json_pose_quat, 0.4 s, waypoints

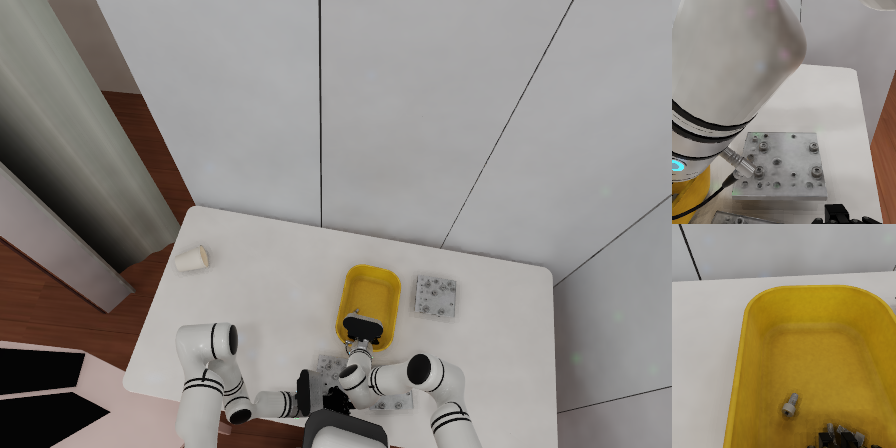R 416 -55 22, 61 -8 -79, -13 -99 0, 13. L 197 -34 78, 14 -80 -59, -98 -17 0, 0. Camera 47 24 1359, 46 3 -89, 11 -99 2
{"right": {"position": [0.416, -0.055, 0.022], "rotation": [0.020, 0.943, -0.061, 0.325], "gripper": 0.013}, "left": {"position": [0.197, -0.034, 0.078], "rotation": [0.291, 0.682, -0.573, 0.349], "gripper": 0.000}}

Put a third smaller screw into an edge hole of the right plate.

{"right": {"position": [0.416, -0.054, 0.015], "gripper": 0.000}, "left": {"position": [0.196, -0.034, 0.078]}}
